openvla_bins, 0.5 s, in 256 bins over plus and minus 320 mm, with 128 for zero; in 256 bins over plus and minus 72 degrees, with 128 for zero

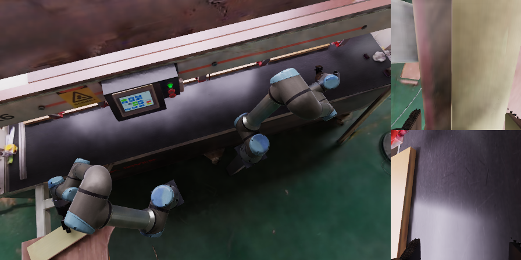R 822 -364 1445, 26 -33 91, 23 93 28, 88. L -733 573 1251, 8 95 31, 36 26 -90, 86. Camera 1387, 0 -33 -94

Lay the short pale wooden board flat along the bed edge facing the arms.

128 128 128 128 128 128 254 128 128 128 128 128 128 51
